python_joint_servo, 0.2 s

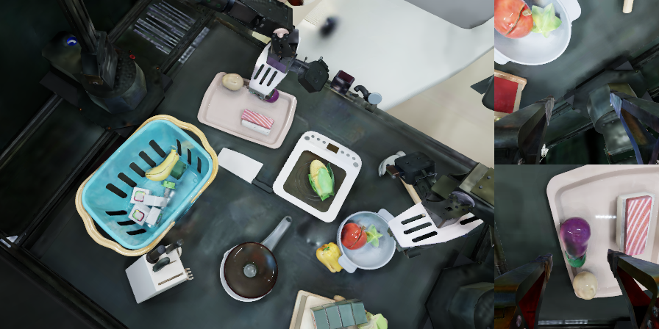R joints 31 9 21 0 60 28, -189 -165 69, 0 -2 -100, 100 6 0, 56. L joints -12 -12 29 2 89 25, -31 257 163, 8 29 -95, -79 60 11, 60. Camera 160 6 757, -23 -15 -96, -55 84 0
right.servo_j([0.535, 0.159, 0.365, 0.005, 1.050, 0.491])
right.gripper.move(0.056)
left.servo_j([-0.201, -0.208, 0.501, 0.031, 1.558, 0.440])
left.gripper.move(0.060)

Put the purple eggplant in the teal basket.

right.servo_j([0.534, 0.158, 0.365, 0.005, 1.045, 0.487])
right.gripper.move(0.057)
left.gripper.move(0.061)
